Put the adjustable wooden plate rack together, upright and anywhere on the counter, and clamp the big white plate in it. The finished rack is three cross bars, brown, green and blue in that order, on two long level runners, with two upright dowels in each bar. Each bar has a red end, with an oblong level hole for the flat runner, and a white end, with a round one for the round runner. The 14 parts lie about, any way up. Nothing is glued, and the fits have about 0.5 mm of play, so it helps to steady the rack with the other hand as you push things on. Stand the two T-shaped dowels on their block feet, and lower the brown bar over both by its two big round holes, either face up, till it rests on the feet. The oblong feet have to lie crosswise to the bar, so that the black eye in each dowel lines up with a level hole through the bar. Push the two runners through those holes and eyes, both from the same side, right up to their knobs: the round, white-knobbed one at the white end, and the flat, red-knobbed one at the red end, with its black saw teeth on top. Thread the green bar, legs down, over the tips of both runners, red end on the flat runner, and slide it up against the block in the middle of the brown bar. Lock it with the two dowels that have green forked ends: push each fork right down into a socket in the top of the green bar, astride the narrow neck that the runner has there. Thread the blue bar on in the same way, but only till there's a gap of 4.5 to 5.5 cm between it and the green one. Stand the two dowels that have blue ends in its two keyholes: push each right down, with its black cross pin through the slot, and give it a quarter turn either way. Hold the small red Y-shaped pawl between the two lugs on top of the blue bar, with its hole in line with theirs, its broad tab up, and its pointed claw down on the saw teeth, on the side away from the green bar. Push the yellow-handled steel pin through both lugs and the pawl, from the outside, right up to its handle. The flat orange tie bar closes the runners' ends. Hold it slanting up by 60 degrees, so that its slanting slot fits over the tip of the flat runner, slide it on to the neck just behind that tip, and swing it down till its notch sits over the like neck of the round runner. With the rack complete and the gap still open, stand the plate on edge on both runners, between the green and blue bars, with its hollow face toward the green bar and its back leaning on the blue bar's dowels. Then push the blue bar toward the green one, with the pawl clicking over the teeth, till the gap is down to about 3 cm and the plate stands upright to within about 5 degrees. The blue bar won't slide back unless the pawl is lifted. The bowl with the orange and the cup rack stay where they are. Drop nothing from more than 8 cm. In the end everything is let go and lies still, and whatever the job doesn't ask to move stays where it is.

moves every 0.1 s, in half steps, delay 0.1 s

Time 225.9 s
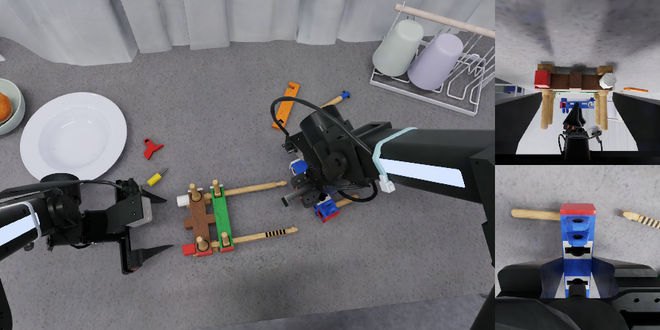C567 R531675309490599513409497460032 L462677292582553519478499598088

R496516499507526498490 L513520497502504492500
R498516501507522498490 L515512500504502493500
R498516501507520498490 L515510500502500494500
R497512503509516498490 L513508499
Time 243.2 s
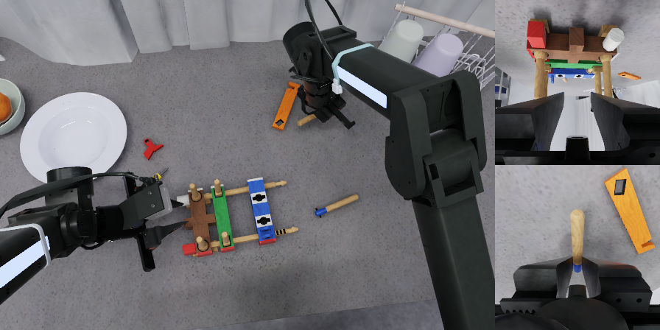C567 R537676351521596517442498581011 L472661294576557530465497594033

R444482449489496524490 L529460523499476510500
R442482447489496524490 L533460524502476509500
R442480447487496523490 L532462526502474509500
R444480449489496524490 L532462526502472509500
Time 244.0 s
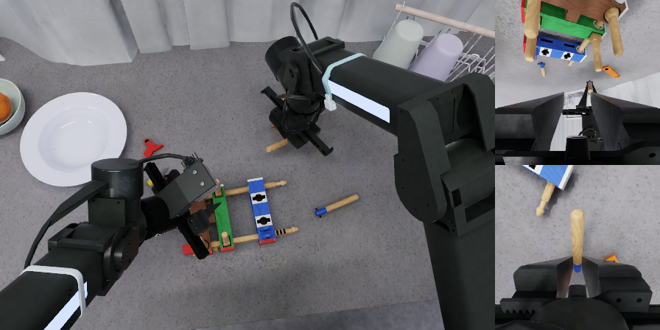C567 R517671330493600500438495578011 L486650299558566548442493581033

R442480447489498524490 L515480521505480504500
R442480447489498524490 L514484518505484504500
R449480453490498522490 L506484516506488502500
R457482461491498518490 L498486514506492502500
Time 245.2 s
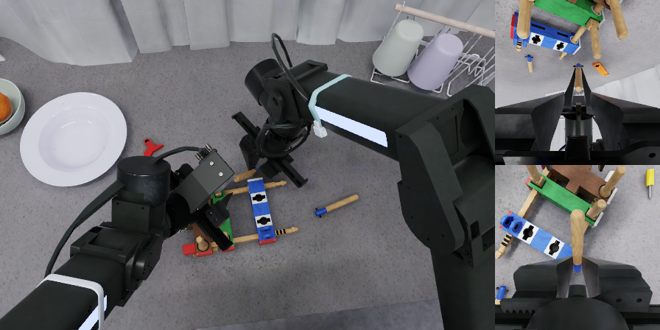C567 R501667313470594486437491577011 L489648302552566554434490575033

R485490487498498508490
R488490492
R493490496
R494490498
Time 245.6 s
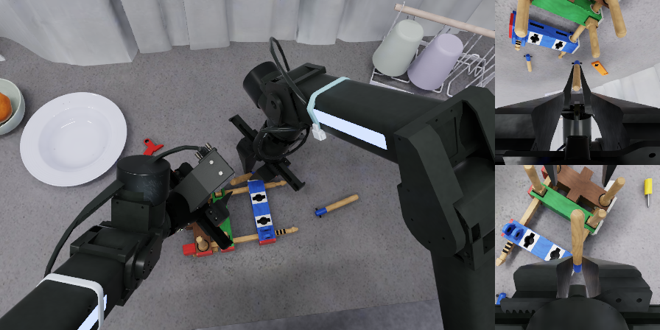C567 R500667311468593484436491577011 L489647302552566555434490575033

R494490498
R496492499
R496492499
R498494499
hold
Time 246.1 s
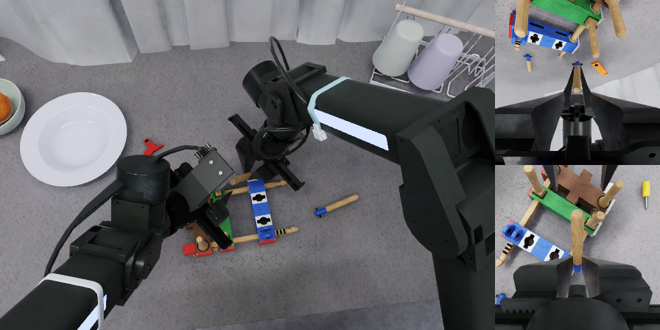C567 R499666311467593485436490576011 L489647302552566555434490575033

hold
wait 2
L505506504
L510510507
L514514510501500502500
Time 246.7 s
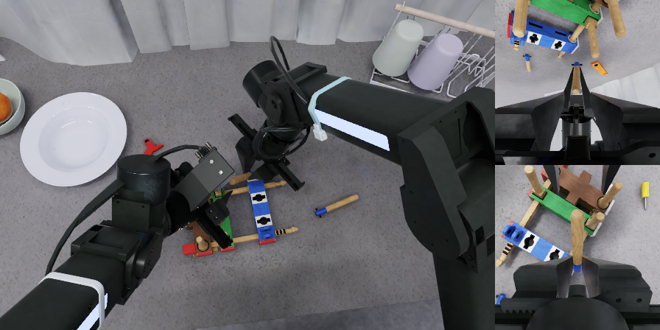C567 R499666311467593485436490576011 L490648303551566555434490574033

L515514513
L512512510
L510510509
L510510507
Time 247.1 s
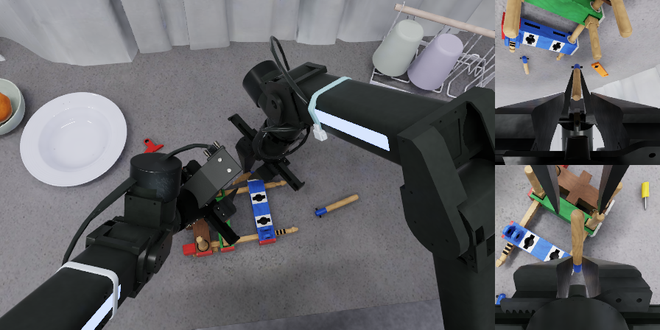C567 R499666311467593485436490576011 L492651305551566555434488574033

L510510507
L509508505
L509508507
L509508507
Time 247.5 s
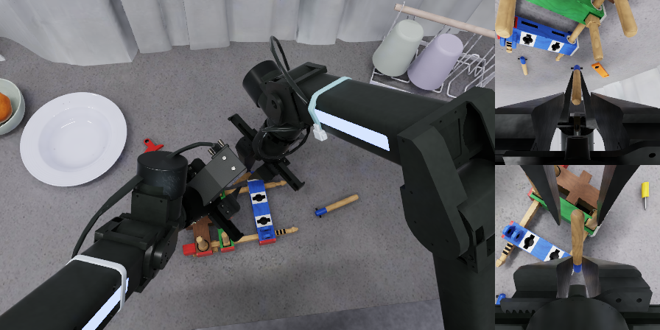C567 R499666311467593485436490576011 L493652306551566555434488574033

L506506502
L504504499
hold
hold
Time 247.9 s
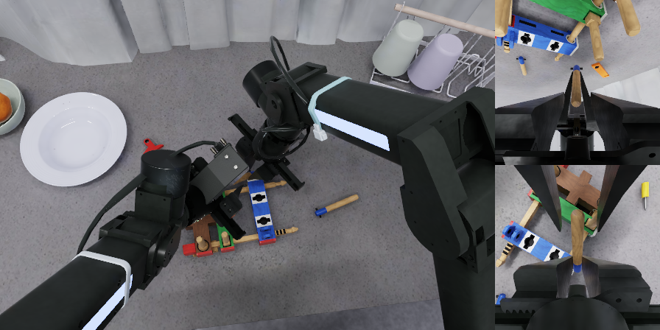C567 R499666311467593485436490576011 L494653307551566555434488574033

L502502499499500502467
L502502499499500502467
L501502498498500501481
L501502498498500499489
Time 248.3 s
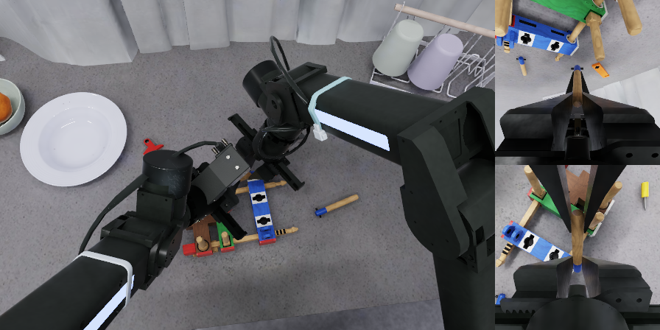C567 R499666311467593485436490576011 L494653307550566555434488574011

L501502498500500500489
L500502500500500500489
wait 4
R498500499498500499518
R498500499498500499518
R500500500500500500514
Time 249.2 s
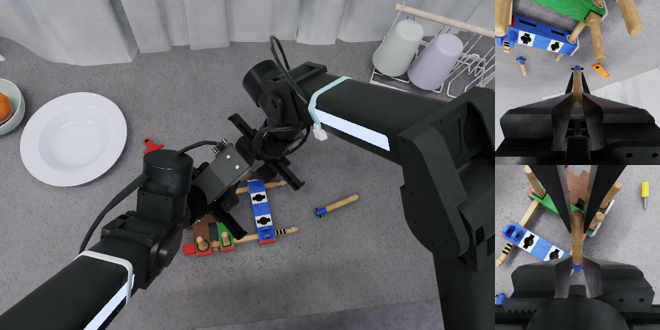C567 R499665311466593484436490576026 L494653307550566555434488574011

R502504501
R502504501
hold
hold
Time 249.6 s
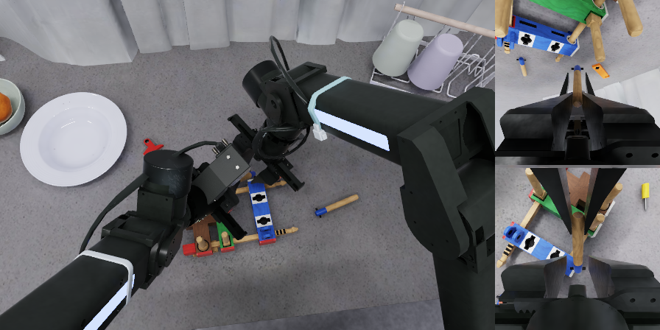C567 R499665311467593484436490576027 L494653307550566555434488574011

hold
hold
R503488503
R509476507
R522466510
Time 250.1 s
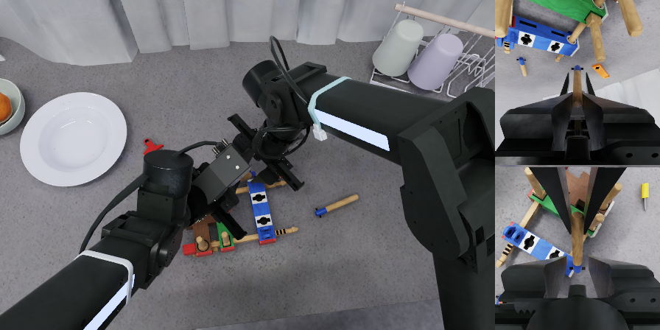C567 R499664311467593484436490576027 L494653307550566555434488574011

R533460515
R552464523 L502494499496494501490
R563468526501498498500 L504490499491490502490
R547480517 L504490501494492500490
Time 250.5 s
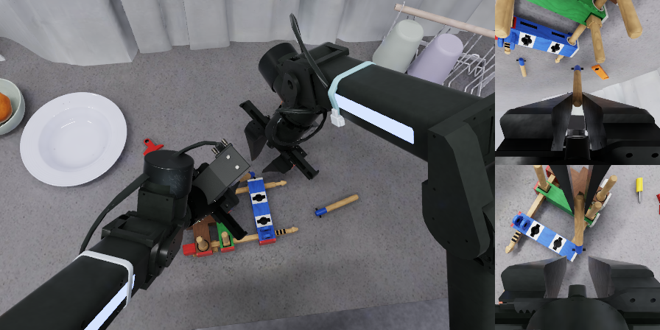C567 R507658316467593485437490577027 L494653307548568555432489573011

R547490517502496499500 L506488502492488500490
R557496520 L504490501487482501490
R564496524502496501500 L506486502487480501490
R568496525502496499500 L508488502487478501490
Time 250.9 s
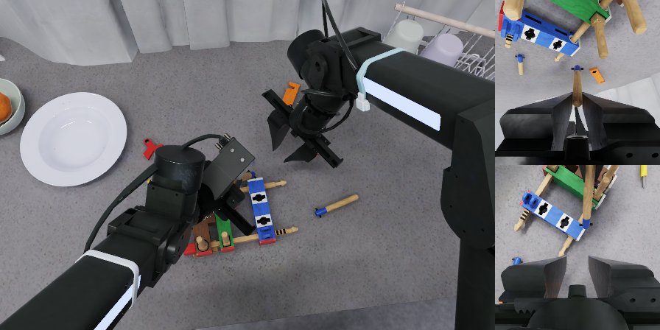C567 R518657320467593486436489576027 L495651307543572555426493567011

R566496524502494499500 L506490502485476502490
R564498524 L506490502485476502490
R570502524502496499500 L506490500483474502490
R571504522502494499500 L508492500479470500490
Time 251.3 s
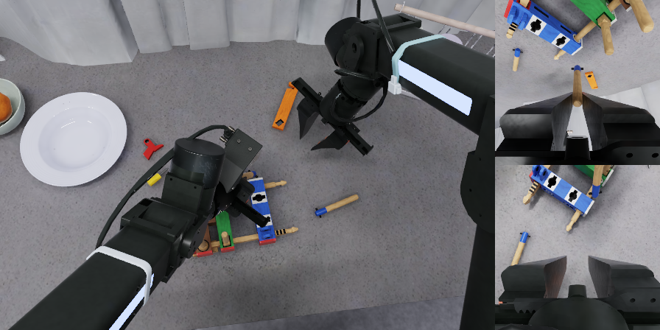C567 R530656325467594487434487574027 L497649308534577554418497557011

R552502516 L506498500484478500490
R540502513 L505504497483476502490
R537502510 L505504497478470504490
R527502507 L511500499476464504490
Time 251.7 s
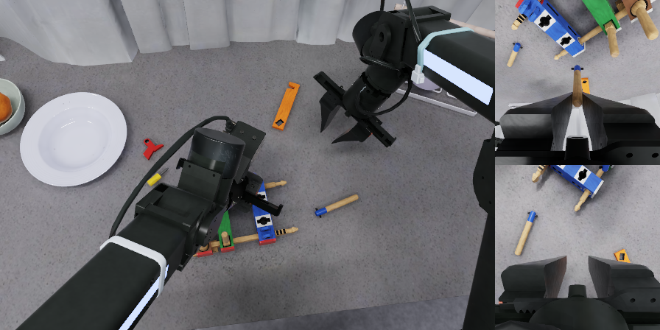C567 R538657329468594488433486573027 L498648308525583550410501543011

R514502502 L509504496476464504490
L507512496476464504490
L505512495476462506490
L505514495474462505490
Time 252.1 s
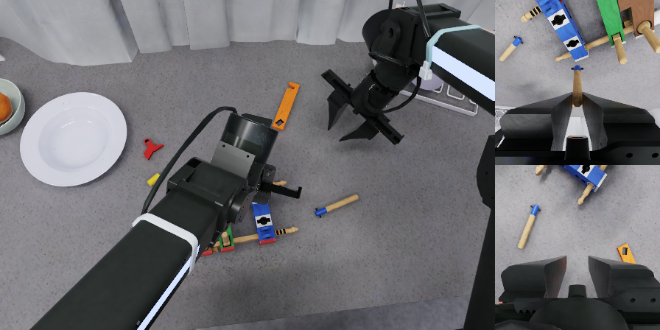C567 R540657329468594488433486573027 L501649309513590541403504523011

L505516495474464505490
L506520493474464505490
L505522491476464506490
L500516492484476504490
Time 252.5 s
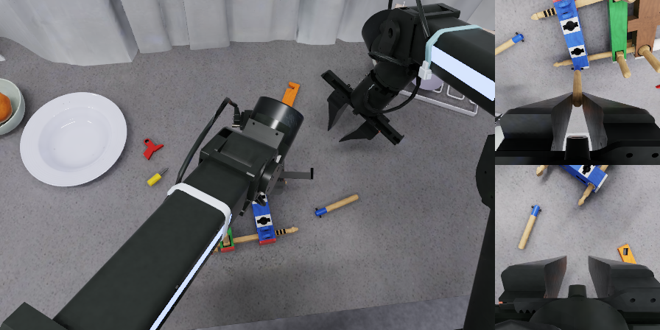C567 R540657329468594487433487573027 L503652309504596529400504501011

L498514493488480505490
L501514498488482505490
L501516498488480505490
L500520494486482505490
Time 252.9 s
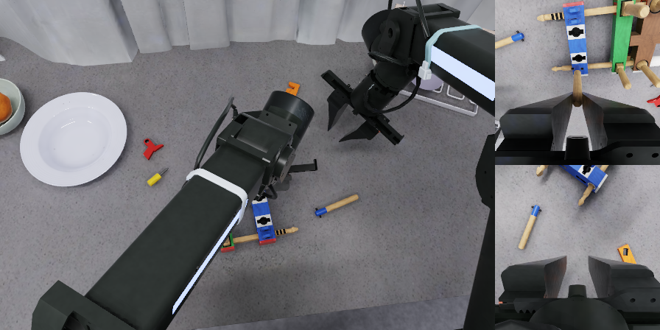C567 R540657329468594487433487573027 L503654309500598522401502489011

L500518494488482505490
L499512496492488506490
L497508495495494505490
L495504496
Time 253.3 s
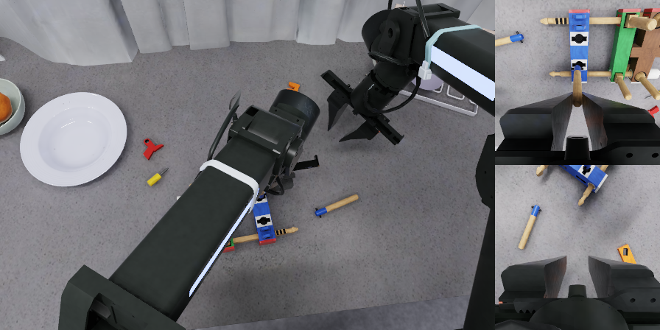C567 R540657329468594487433487573027 L504656308497598517402501482011

L494504498
L496504499
L496504499
L496502499
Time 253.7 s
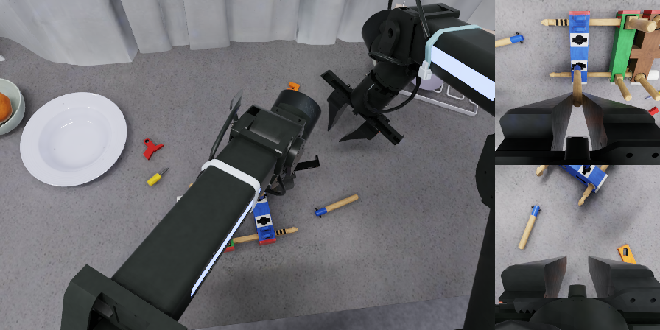C567 R540657329468594487433487573027 L504657308497599517402500482011

hold
hold
hold
hold
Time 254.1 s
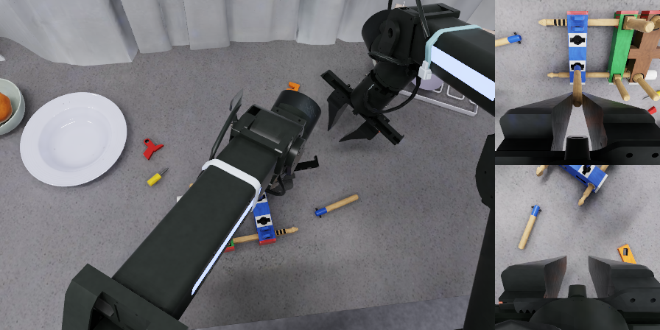C567 R540657329468594487433487573027 L504657308496599516402499482011

L500506500
L499512502
L499510502
L500508500
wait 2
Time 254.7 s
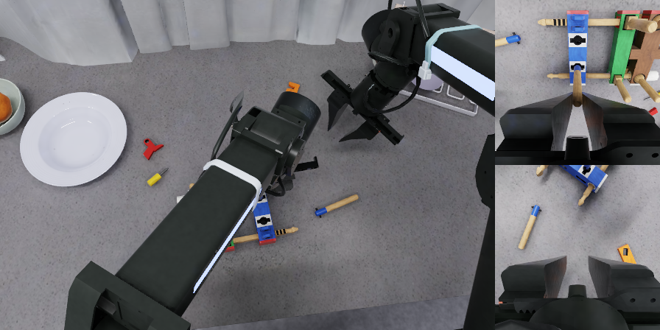C567 R540657329468594487433487573027 L504658308496599517402499482011

hold
hold
hold
hold
hold
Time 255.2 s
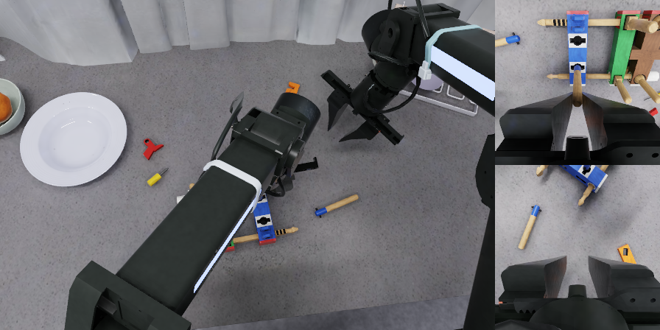C567 R540657329468594487433487573027 L504658308496599517402499482012

L499502502
L499506502
L499510502
L499516502
L498516499
L500516500
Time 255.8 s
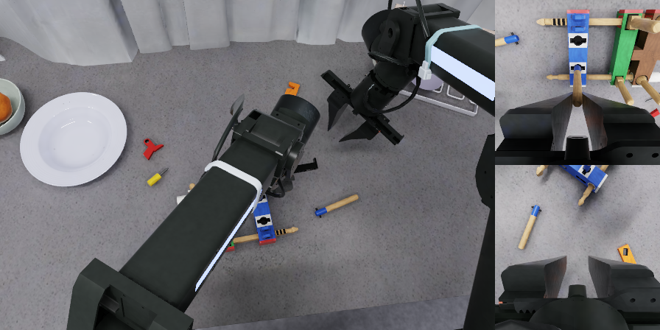C567 R540657329468594487433487573027 L503660308496598517402499481012

L502516501
L502516501
L501518498
L501516498
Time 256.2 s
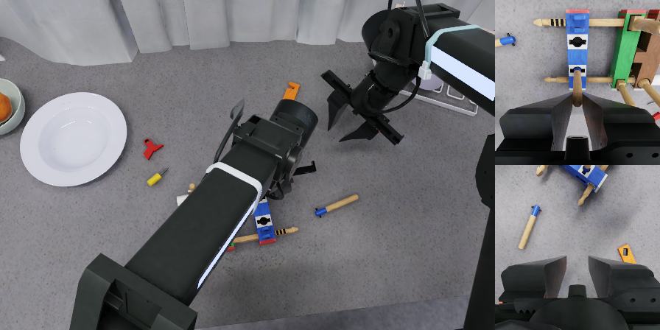C567 R540657329468594487433487573027 L503663308496598517402499481012

L502514501
L502512501
L500508500
L500504500
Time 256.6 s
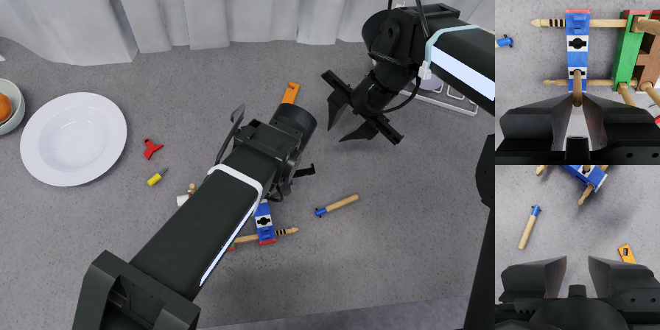C567 R540657329468594487433487573027 L504665308496598517402499481012

L500504500
L500504500
L502504501
L500504500
L500504500
L500504500
L500504500500508500490
L500504500500516500490
L500504500500528500490
L500504500500536500490
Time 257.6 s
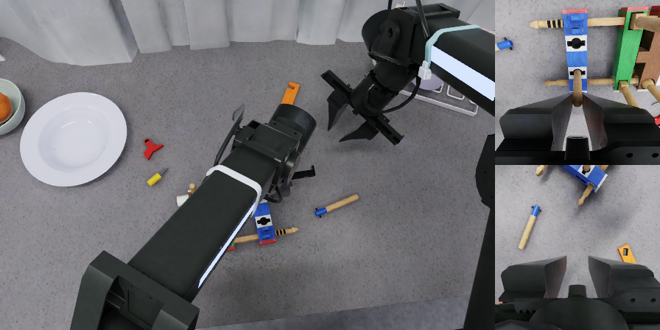C567 R540657329468594487433487573027 L504665308497598518401499490012

L500504500500540500490
L502504501500542500490
L502504501500544500490
L502504501500544500490
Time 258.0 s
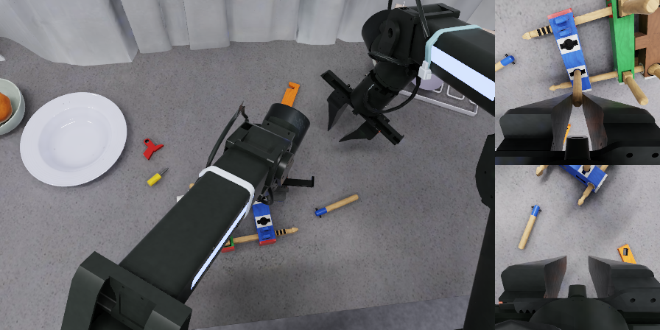C567 R540657329468594487433487573027 L504665308502598518401499515012

L502504501500544500490
L502504499500544500490
L502504499500546500490
L502504499500546500490
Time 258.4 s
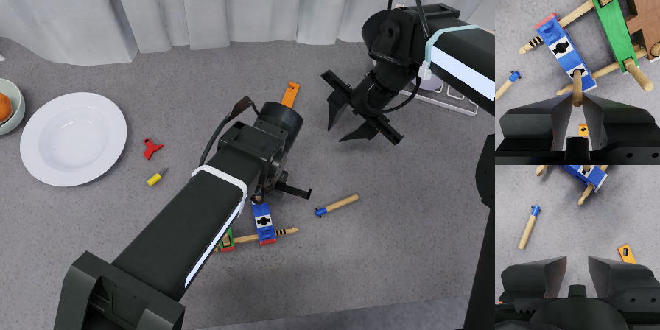C567 R540657329468594487433487573027 L505665308506598517408499540012

L502504499500544500490
L502504499500544500490
L502504499500544500490
L502504499500544500490
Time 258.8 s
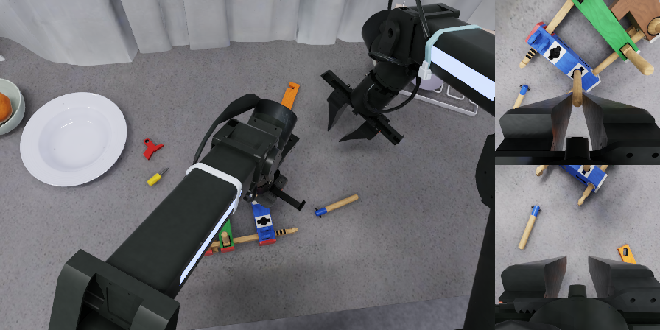C567 R540657329468594487433487573027 L505665307511598515422499563012

L502504499498544499490
L502504499498546499490
L501504498500546500490
L501504498500544500490
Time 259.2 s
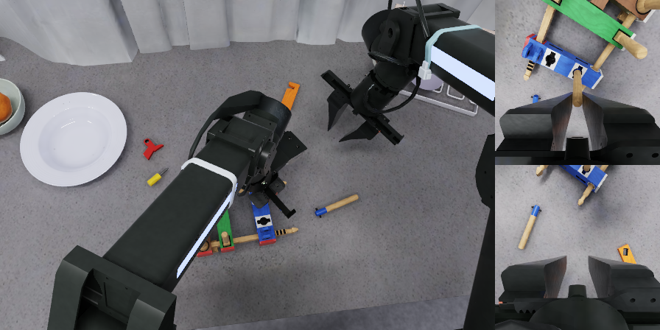C567 R540657329468594487433487573027 L505665307514598512442499581012

L502504499500544500490
L502504499500544500490
L502504499500544500490
L501504498498544499490
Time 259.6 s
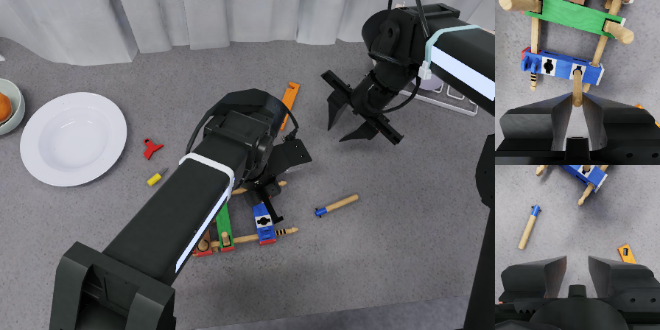C567 R540657329468594487433487573027 L505665306517598508465498594011

L501504498498538499490
L501504496498530499490
L503504497500518500490
L503502497498508499490
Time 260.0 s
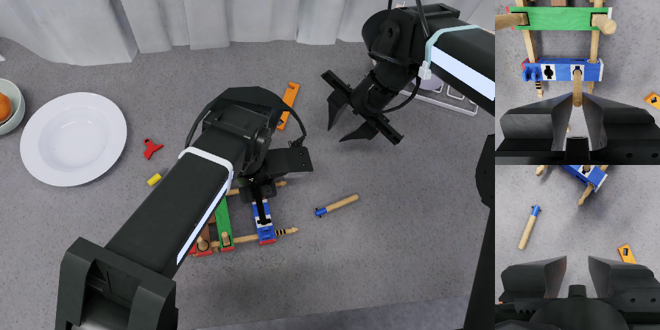C567 R540657329468594487433487573027 L505665306518598505483499599011

L502504499
L503504497
L503504497
L501504496
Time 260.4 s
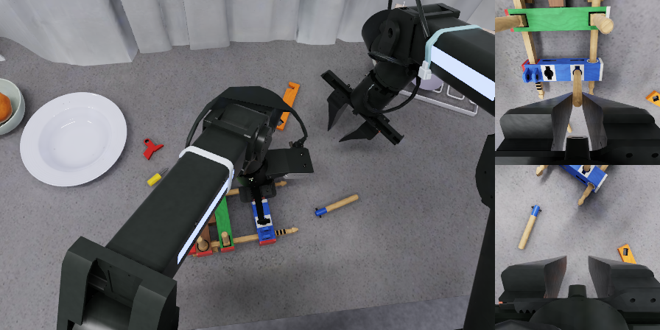C567 R540657329468594487433487573027 L505665306518598504484499599011

L502502499
L502502499
L501502496
L501502496
hold
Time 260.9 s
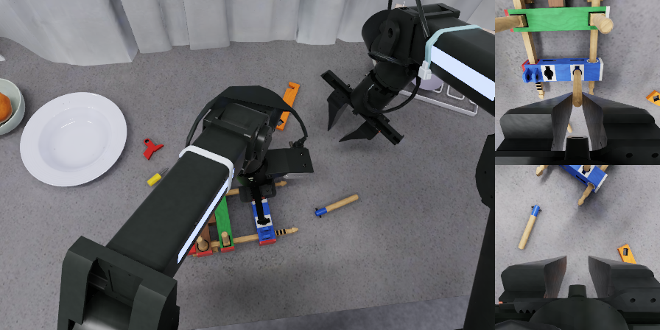C567 R540657329468594487433487573027 L505665306518598504484499599011

R504510493499504496509 L502502499500500500517
R508520486500510494509 L502502499500500500517
R515532475499520487505 L501502496500500500514
R520534474500526485500 L501492498
R523542471501530482500 L498472501
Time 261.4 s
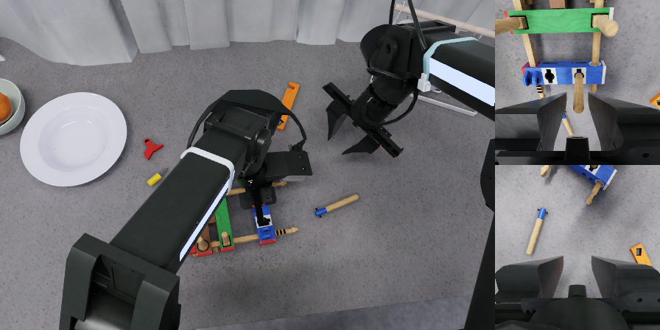C567 R542663323472595487439493579036 L505667305517598503484500599027

R522542473501530482500 L495458503
R516530481502524486500 L496460501
R514522487503520488500 L494464498
R514518487503518490500 L492468498
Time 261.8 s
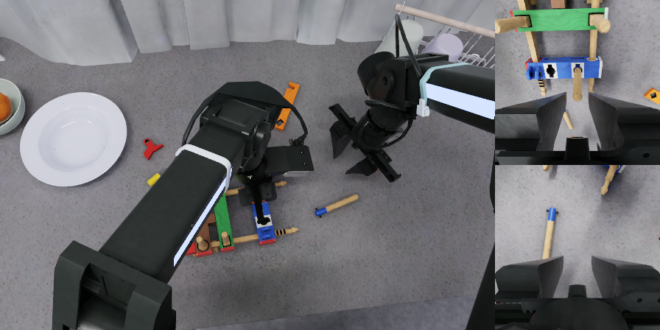C567 R545670317479597490451499587036 L505661305518598504484499599027

R511518489503516490500 L492468498
R511514491502514492500 L494472500
R507508496504510495500 L496480501
R507506496504508495500 L496488499
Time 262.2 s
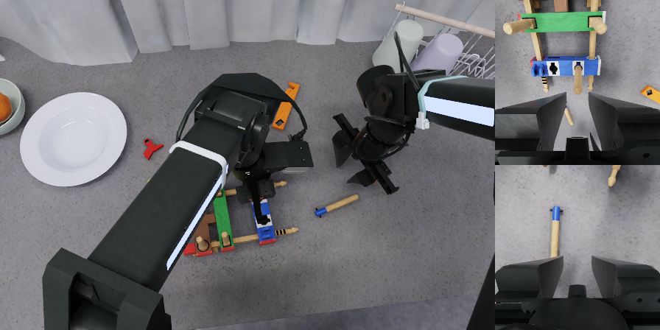C567 R547673314483598491458501591036 L504657305518598504484499599027

R507506496502508494500 L498492499
R508508494502508494500 L498492501
R508508494502508494500 L498494499
R507506496502508494500 L498494499
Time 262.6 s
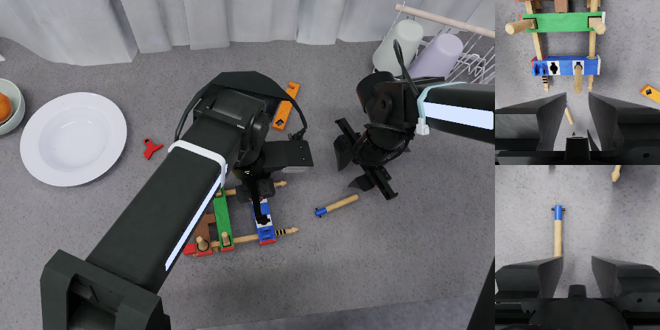C567 R548675313485598491461502592036 L503657305518598503484499599027

R504500499503506497500 L499494502
R504498501
R501496502
R501496502
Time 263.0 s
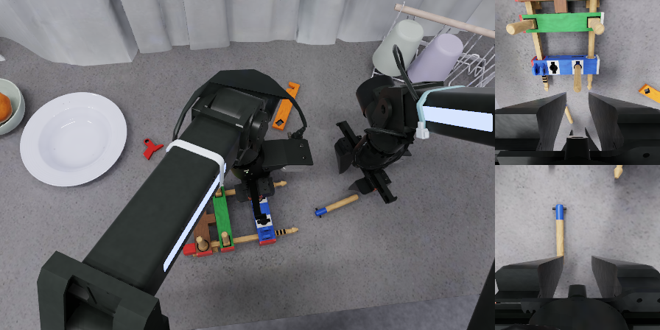C567 R548675312485599492463502593036 L503656305518598504484499599027

R501496502
R503496503
R504498501
hold
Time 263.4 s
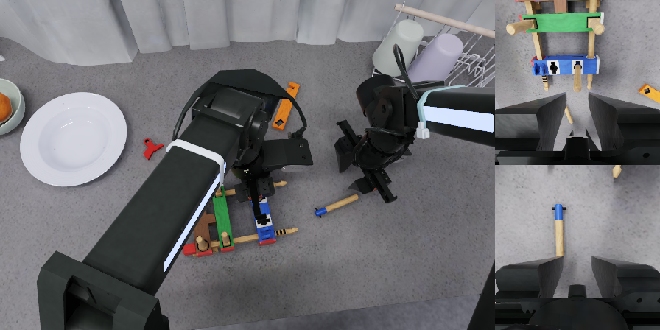C567 R548675313486599493463502593036 L503656305518598504484499599027

hold
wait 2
R492504490
R486508477
R475512464
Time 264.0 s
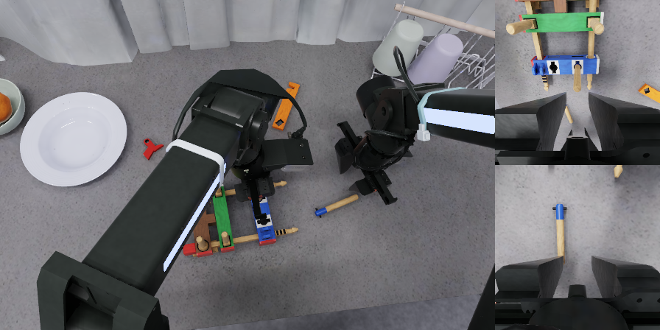C567 R547676310486599493464502593036 L503656305518598504484499599027

R470516458
R471522461
R477524471
R485516486
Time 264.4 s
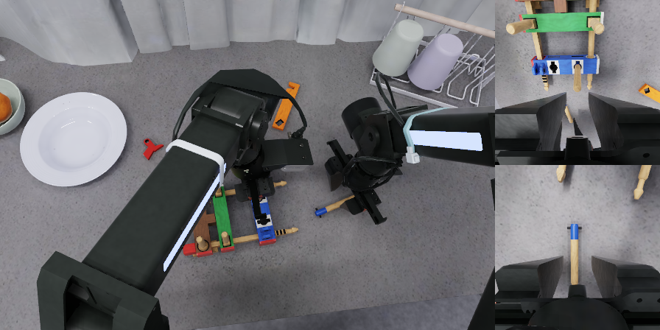C567 R543679303486599492463502593036 L503656305518598504484499599027

R490518493
R493524496
R493524494
R495522495
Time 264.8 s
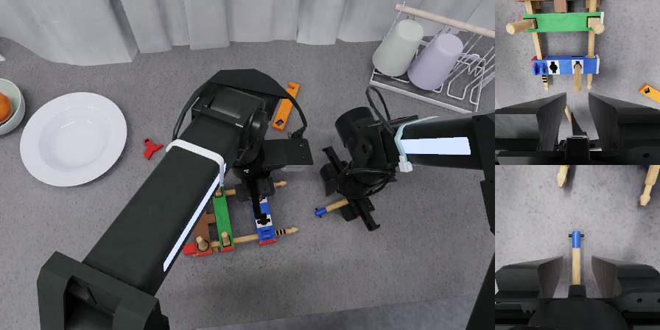C567 R541683302486599493464501593036 L503656305518598504484499599027

R495518496
R497520495
R497516495
R497516495
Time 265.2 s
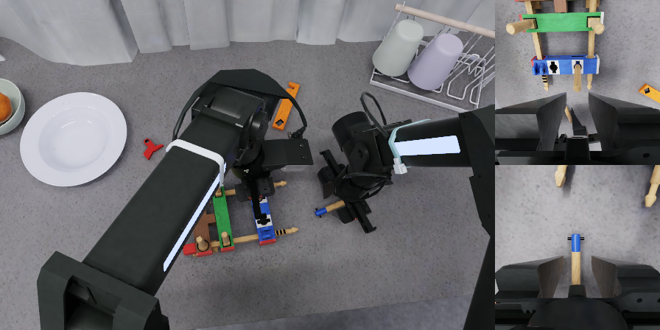C567 R541685302486599494464501593036 L503656305518598504484499599027

R495518495
R497514495
R497508495
R499504496
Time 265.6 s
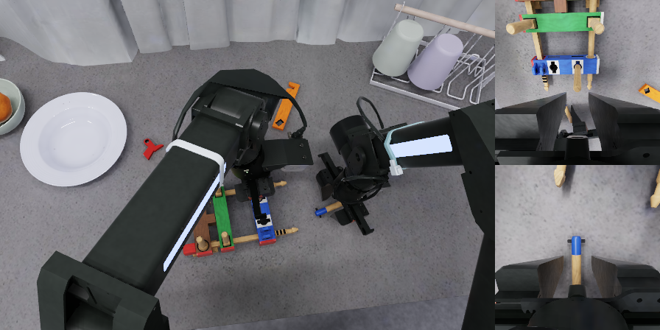C567 R541687302486599494464501593036 L503656305518598504484499599027

R499504496
R499504496
R499504496496498499464
R499502496498498499464
R499500496498498499479
